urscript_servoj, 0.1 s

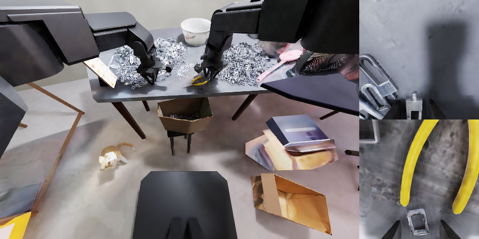R joints -90 10 112 -49 -10 72 -5, 674 -119 12, 1 1 -100, 79 62 1, 33. L joints 83 -22 -98 55 57 -68 -55, 646 153 12, 0 1 -100, -97 26 0, 24. Torso joints 131. Base. Camera 218 23 391, 50 1 -87, 0 -100 -1
servoj([-1.5682, 0.1791, 1.9632, -0.8563, -0.1711, 1.2629, -0.0861]) # right
rq_move(170) # right
servoj([1.4413, -0.3852, -1.7079, 0.9568, 0.9965, -1.1841, -0.9581]) # left
rq_move(193) # left
set_torso([0.131])
set_base([0.000, 0.000, 0.0000])

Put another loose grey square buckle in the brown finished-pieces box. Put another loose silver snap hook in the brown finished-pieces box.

servoj([-1.5668, 0.1761, 1.9666, -0.8557, -0.1808, 1.2684, -0.0783]) # right
rq_move(166) # right
servoj([1.4408, -0.3842, -1.7067, 0.9556, 0.9965, -1.1843, -0.9583]) # left
rq_move(190) # left
set_base([0.000, 0.000, 0.0003])
